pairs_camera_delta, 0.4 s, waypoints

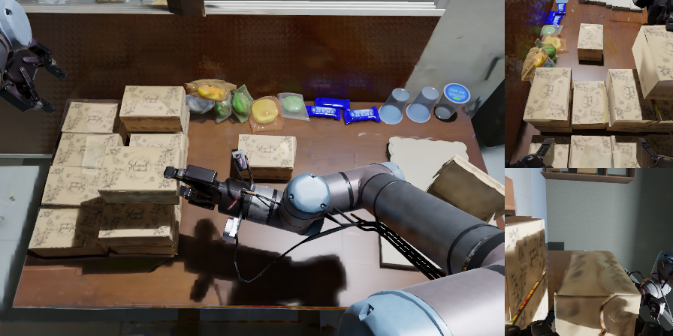R -171 25 809, -96 -26 4, 8 -47 -88, 73. L -406 -156 824, 49 43 76, 0 87 -49, 87. Camera 947, 1 -49 -87

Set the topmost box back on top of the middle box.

R: position x=-30 y=-133 z=+103 rotation rx=-0.5 ry=-0.3 rz=-1.5 | L: position x=+0 y=+0 z=+0 grip=+1
